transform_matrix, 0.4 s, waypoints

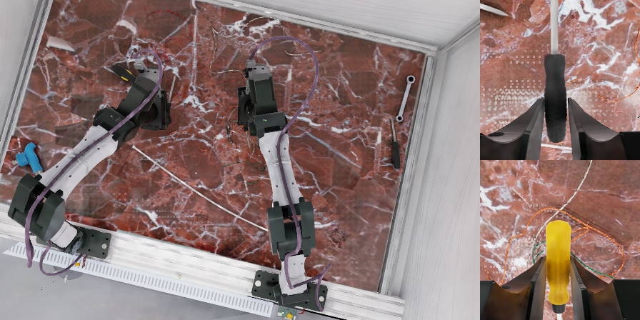R 443 -73 71, 34 37 -86, 34 -91 -26, 20. L 378 133 91, 44 -22 -87, 6 -96 28, 19. Camera 194 -120 1401, 9 2 -100, 23 -97 0
right matrix: 0.877 0.335 0.345 0.443 0.201 -0.907 0.370 -0.073 0.437 -0.255 -0.863 0.071; gripper: 0.020
left matrix: 0.895 0.064 0.440 0.378 0.180 -0.958 -0.225 0.133 0.407 0.281 -0.869 0.091; gripper: 0.019

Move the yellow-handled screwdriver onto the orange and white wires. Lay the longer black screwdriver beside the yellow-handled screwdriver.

right matrix: 0.873 -0.011 0.487 0.479 -0.188 -0.930 0.316 0.029 0.449 -0.368 -0.814 0.052; gripper: 0.000
left matrix: 0.875 0.009 0.485 0.408 0.182 -0.933 -0.311 0.119 0.450 0.361 -0.817 0.113; gripper: 0.000
